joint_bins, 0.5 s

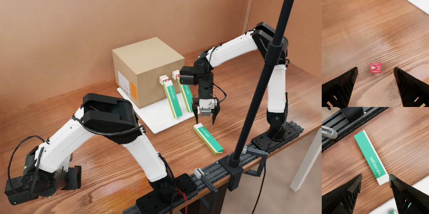R joints 35 104 67 -64 -23 -114, 186 -43 64, -37 21 -90, 54 84 -3, 60. L joints 71 110 69 -59 44 106, 205 504 78, 62 -33 -71, -49 -87 -3, 68. Camera -428 527 844, 65 -39 -65, -52 -86 -1

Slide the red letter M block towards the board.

128 128 128 129 128 128 160 127 128 128 129 127 128 181
